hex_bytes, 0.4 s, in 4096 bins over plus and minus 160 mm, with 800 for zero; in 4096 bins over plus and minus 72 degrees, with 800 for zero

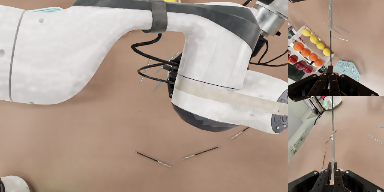R 135 714 343, -54 64 -55, -31 46 83, 8. L -10 600 339, -47 65 60, -40 45 -80, 2. Camera 851, -11 91 40, 99 12 0

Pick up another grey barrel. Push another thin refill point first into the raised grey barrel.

7F97FE800800800800FFE8038037FD800800800FB4
